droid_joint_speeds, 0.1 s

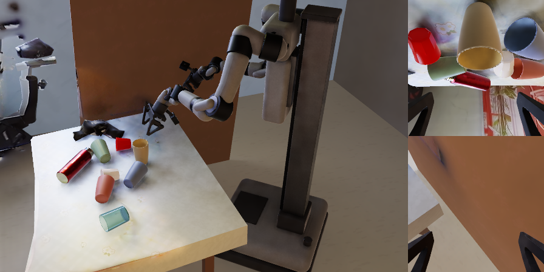R joints 6 15 -1 -97 0 40 -1, 585 -276 127, 73 -11 -67, 4 -98 21, 89. L joints -12 42 -38 -109 -93 -3 -77, 537 220 175, 44 40 -81, -67 75 1, 89. Torso joints 551. Base. Camera -350 1645 1267, 33 -76 -56, -92 -40 0

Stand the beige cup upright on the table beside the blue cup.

done
